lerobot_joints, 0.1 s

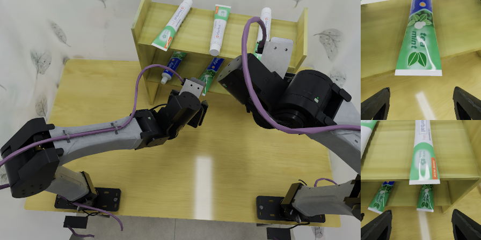R joints 58 79 100 -84 47 55, 243 -150 388, 79 -12 -60, -16 -99 -1, 58. L joints -58 88 53 -3 -27 -20, 287 -8 187, 76 -36 -54, -43 -90 1, 61. Camera -102 2 893, 41 4 -91, 5 -100 -2
{"right_j1.pos": 58.1, "right_j2.pos": 79.0, "right_j3.pos": 100.4, "right_j4.pos": -83.5, "right_j5.pos": 47.2, "right_j6.pos": 55.2, "right_grip.pos": 65, "left_j1.pos": -58.2, "left_j2.pos": 87.7, "left_j3.pos": 52.8, "left_j4.pos": -2.7, "left_j5.pos": -27.1, "left_j6.pos": -19.6, "left_grip.pos": 68}

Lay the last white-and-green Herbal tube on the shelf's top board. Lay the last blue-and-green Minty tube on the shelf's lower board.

{"right_j1.pos": 58.3, "right_j2.pos": 78.9, "right_j3.pos": 99.3, "right_j4.pos": -84.4, "right_j5.pos": 47.7, "right_j6.pos": 55.7, "right_grip.pos": 65, "left_j1.pos": -58.3, "left_j2.pos": 87.7, "left_j3.pos": 52.7, "left_j4.pos": -2.7, "left_j5.pos": -27.1, "left_j6.pos": -19.6, "left_grip.pos": 67}
